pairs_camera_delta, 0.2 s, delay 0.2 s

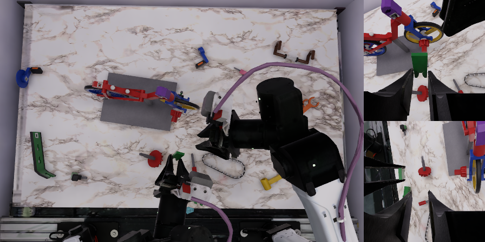R 43 42 551, -88 1 48, 21 -90 39, 25. L -15 94 580, 16 -88 45, 93 28 23, 18. Camera 853, 1 -8 -100

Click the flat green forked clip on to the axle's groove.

R: position x=-6 y=+23 z=-18 rotation rx=-3.0 ry=-1.6 rz=-1.9 grip=+1 | L: position x=+1 y=-1 z=-3 rotation rx=+0.2 ry=+0.4 rz=-0.3 grip=-18
